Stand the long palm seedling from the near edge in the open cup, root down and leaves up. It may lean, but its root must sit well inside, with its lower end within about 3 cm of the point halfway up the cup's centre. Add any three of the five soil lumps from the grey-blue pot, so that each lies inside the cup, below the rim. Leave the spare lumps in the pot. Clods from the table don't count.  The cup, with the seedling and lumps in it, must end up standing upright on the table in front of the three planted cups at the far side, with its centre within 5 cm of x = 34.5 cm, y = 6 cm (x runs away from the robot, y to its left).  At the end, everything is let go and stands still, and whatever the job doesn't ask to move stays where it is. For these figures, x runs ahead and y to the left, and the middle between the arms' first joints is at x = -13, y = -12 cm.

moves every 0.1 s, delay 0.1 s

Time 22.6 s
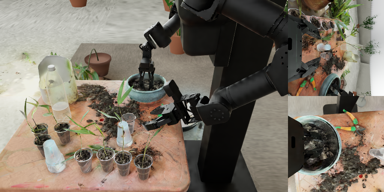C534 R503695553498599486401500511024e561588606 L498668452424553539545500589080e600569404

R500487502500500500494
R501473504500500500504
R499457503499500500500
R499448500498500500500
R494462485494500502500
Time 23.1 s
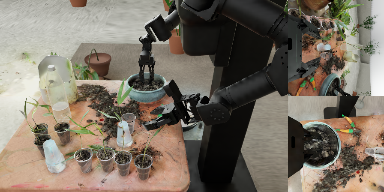C534 R503686554499599485401501511024e561585609 L498668452424553539545500589080e600569404

R492481472492500502500
R492490466491501501500
R493493477494501501500
R492497476494501501500
R490499469492501501500
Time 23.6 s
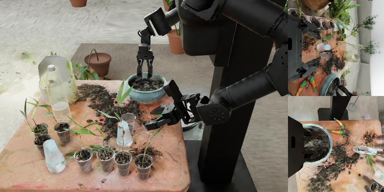C534 R500674542497596474401500512024e561585609 L498668452424553539545500589080e600569404

R488500463490501502500
R492500475493501502500
R492500476493501501500
R490501469492501501500
R488501464491501501500
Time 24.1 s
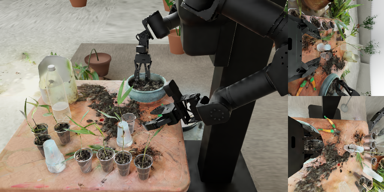C534 R496674527494592460401499513024e561591603 L498668452424553539545500589080e600569404

R492500474493501501500
R492500475493501501500
R491500469492501501500
R489500464491501502500
R492500474493501501500
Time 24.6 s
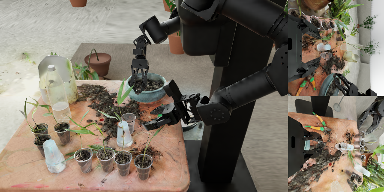C534 R491674512492585448401499515024e561596595 L498668452424553539545500589080e600569404

R494502475495501500500
R491503469494500501500
R490502461493500502500
R493502474495501501500
R495503474497500500500
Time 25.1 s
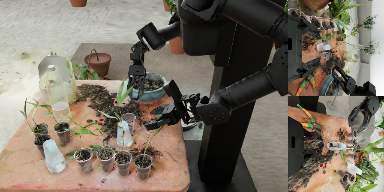C534 R487676498489579439401499516024e559601587 L498668452424553539545500589080e600569404

R494507473498500500500
R494505471
R495504477
R496503482499500501500
R496503486
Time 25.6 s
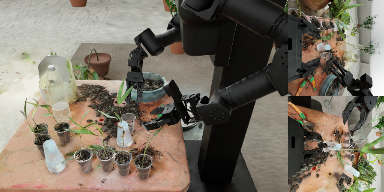C534 R485678486489577437401500516024e555605579 L498668452424553539545500589080e600569404

R498503488
R498502489
R498501491
R498501493e492501499
R498502493e491501500
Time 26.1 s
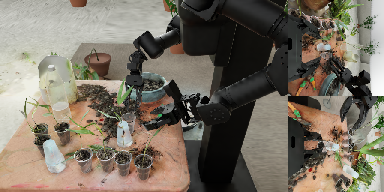C534 R484680481489577437401499517024e554606575 L498668452424553539545500589080e600569404

R498502494
R498502494
R499500495
R500500498
hold
